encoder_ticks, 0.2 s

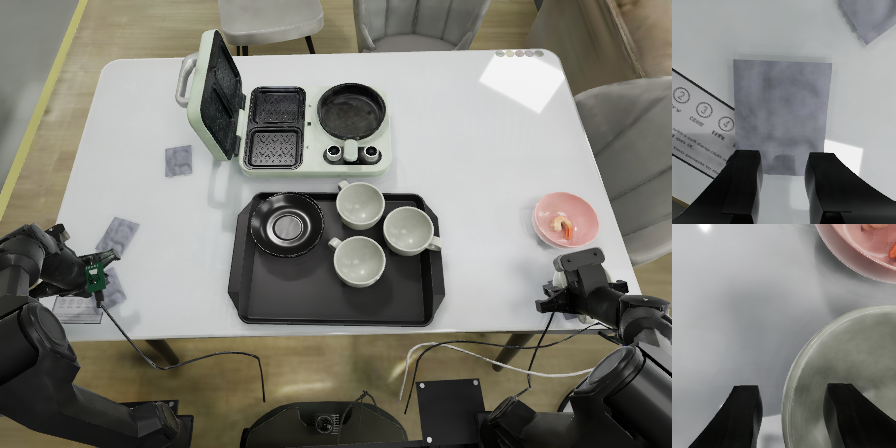R joints -49 87 -35 51 32 -102, 252 -442 60, 49 2 -87, 21 -97 10, 29. L joints 34 101 -61 -4 50 5, 270 470 60, 5 4 -100, 53 -85 0, 20. Camera 7 -13 856, 44 1 -90, -1 -100 -1
1494,3040,1649,2623,2413,883,29,2436,3203,1354,2006,2622,2104,20

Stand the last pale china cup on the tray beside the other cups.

1494,3039,1649,2622,2413,883,0,2436,3203,1354,2006,2622,2104,20
